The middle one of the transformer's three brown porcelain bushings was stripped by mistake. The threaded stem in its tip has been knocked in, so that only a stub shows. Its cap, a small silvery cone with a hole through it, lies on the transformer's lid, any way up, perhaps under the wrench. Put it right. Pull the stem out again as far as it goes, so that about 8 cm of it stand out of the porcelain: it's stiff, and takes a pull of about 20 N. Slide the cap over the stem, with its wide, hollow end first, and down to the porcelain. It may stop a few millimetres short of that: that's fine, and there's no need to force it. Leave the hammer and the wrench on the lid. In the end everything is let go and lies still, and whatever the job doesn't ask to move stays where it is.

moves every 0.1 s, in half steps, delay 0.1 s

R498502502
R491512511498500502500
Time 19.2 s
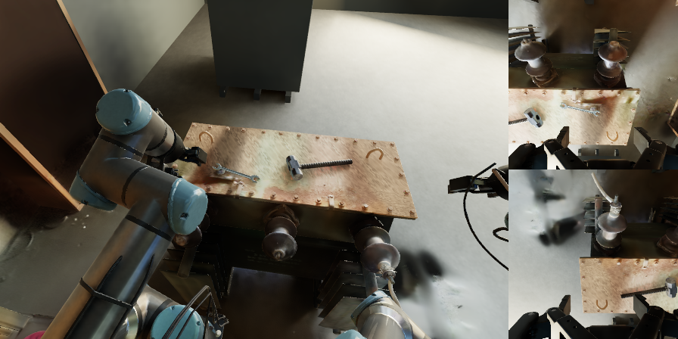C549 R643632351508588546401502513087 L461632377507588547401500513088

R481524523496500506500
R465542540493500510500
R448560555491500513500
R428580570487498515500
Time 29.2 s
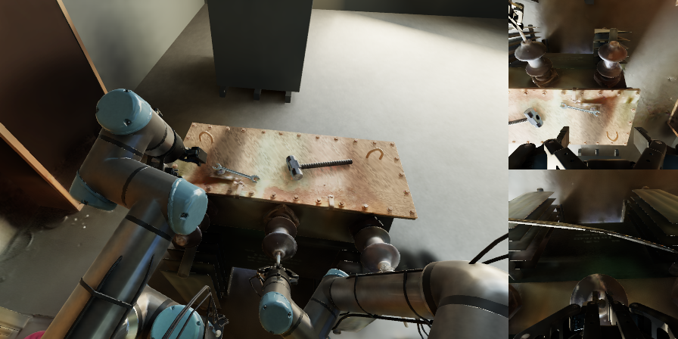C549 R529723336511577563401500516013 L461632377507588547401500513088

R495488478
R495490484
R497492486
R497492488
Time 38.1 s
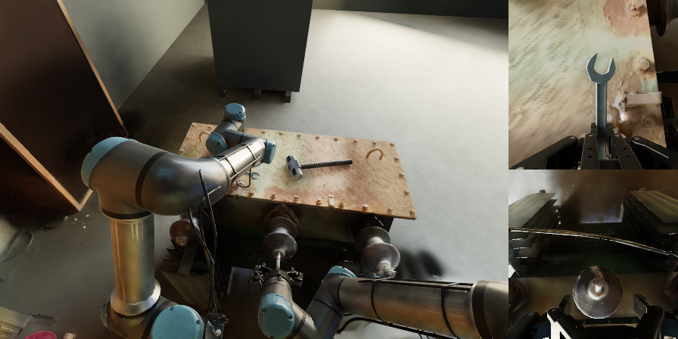C549 R528713333511577563401500516087 L489713437497600500468499405016

L502486502
L500490502
L500492502
L500494502
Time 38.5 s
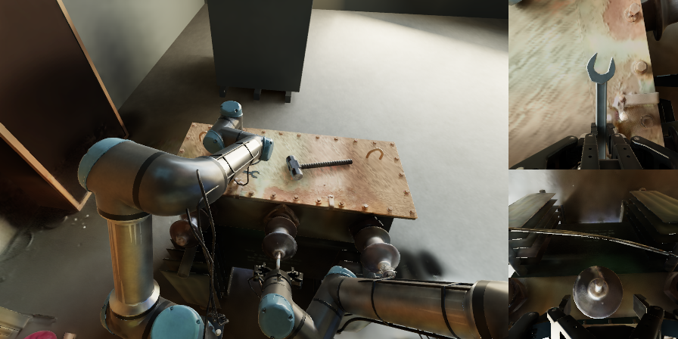C549 R528713333511577563401500516087 L490711437500600500468500405016

L500496502
hold
hold
hold
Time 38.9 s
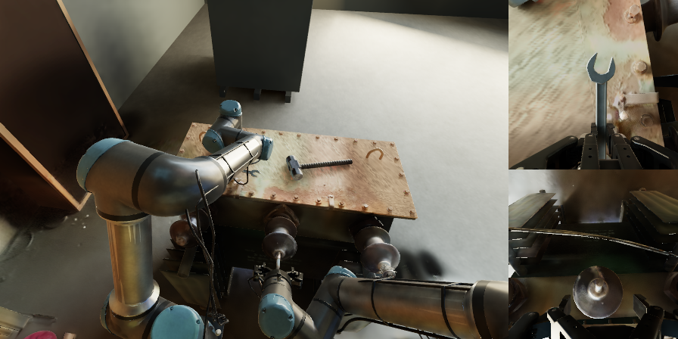C549 R528713333511577563401500516087 L490711438500600500468500405016

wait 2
L503502512
L505502522
L508502535
L507504541
L509504545
L509504547
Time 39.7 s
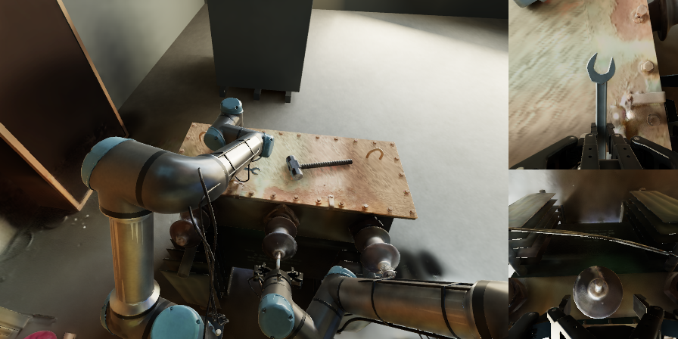C549 R528713333511577563401500516087 L490710441500600500468501405016

L509504545
L509504547
L507504547
L507504547
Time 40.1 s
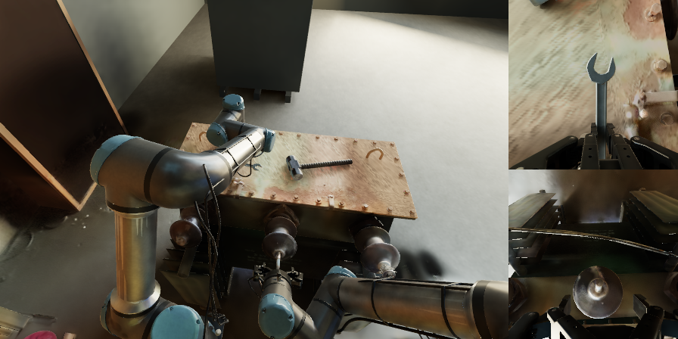C549 R528713333511577563401500516087 L492710447500600500468501405016

L509504547
L509504547
L509504547
L509504547
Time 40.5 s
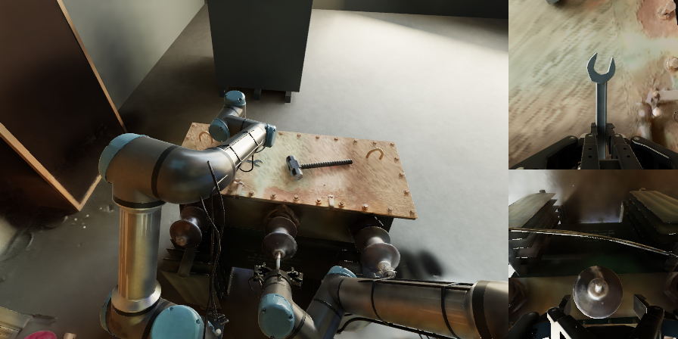C549 R528713333511577563401500516087 L493710453500600500468501405016

L507514541
L506524534
L504534530
L504538526
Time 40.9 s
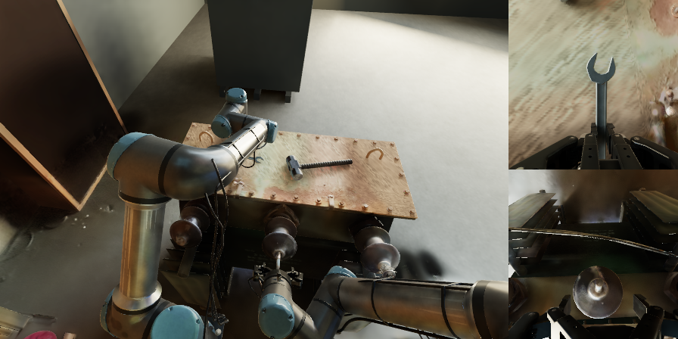C549 R528713333511577563401500516087 L494711458500600500468500405016

L504540524
L505538522
L503534518
L501528512
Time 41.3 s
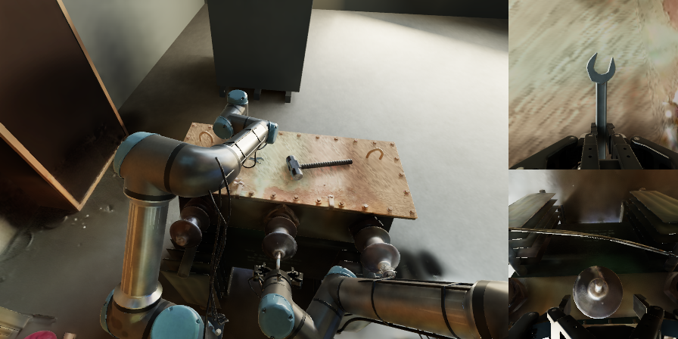C549 R528713333511577563401500516087 L495715461500600500468500405016

L499524508
L500520504
L500518502
L500514502
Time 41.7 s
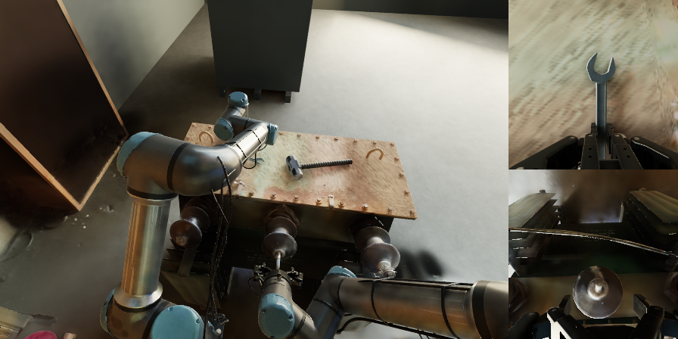C549 R528713333511577563401500516087 L495718462500600500468500405016

L500512500
L498510500498500500520
L498508498498500500520
L498506498498500500520
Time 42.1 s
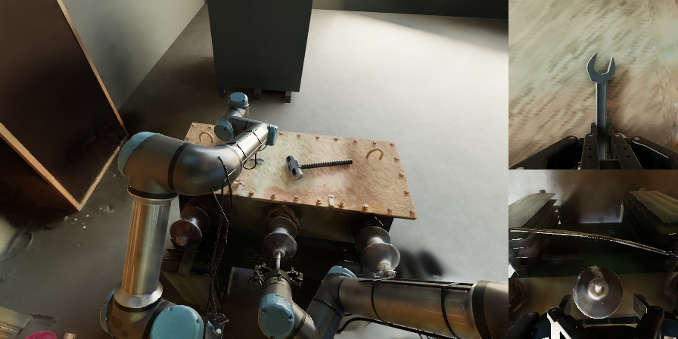C549 R528713333511577563401500516087 L495719462500600500468500405016

L498506498500500500520
L500504498500500500517
L500504498
hold
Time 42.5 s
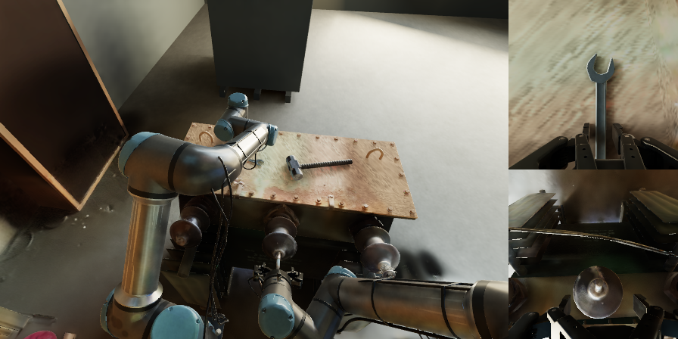C549 R528713333511577563401500516087 L495719462500600500468500405035

hold
hold
hold
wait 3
L500490498498500502540
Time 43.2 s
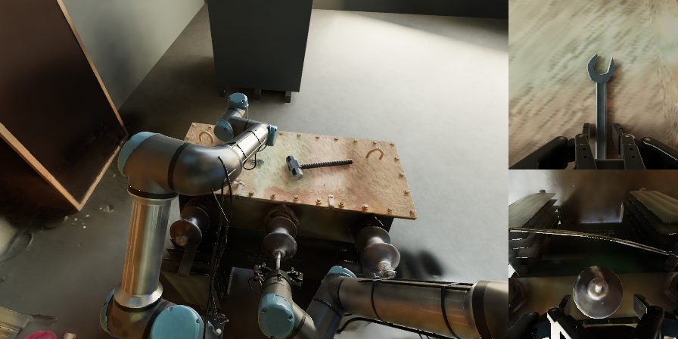C549 R528713333511577563401500516087 L495719462501600501468501405036

L500478498498500502540
L500466498498500502540
L502456502500500500540
L502448502502500500540
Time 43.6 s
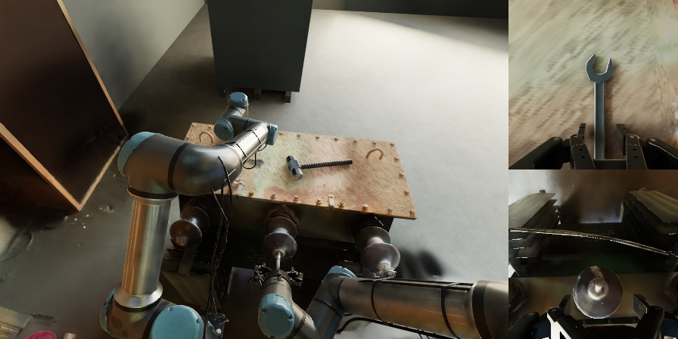C549 R528713333511577563401500516087 L494718462500600499468499405053

L502456502502500500528
L502468500502500500514
L502478500502500500512
L502486500500500500507
